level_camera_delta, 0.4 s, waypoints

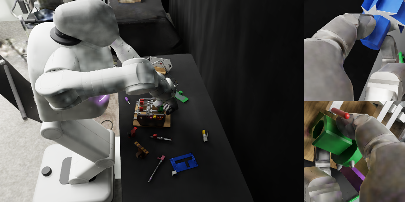R 50 965 842, -49 87 4, -87 -49 6, 18, tips -43 -81 195, -42 -108 196, -24 -78 97, -5 -82 91, 16 -87 80. L 61 962 1033, 41 -19 -89, 43 90 1, 14, tips -41 84 193, -43 107 194, -25 77 99, -5 79 94, 14 83 85. Camera 1058, 0 73 69, 100 0 0

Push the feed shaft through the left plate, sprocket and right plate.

R500500500500500500482t500500500i500500500 L500500494500500500486t500499500i500500500
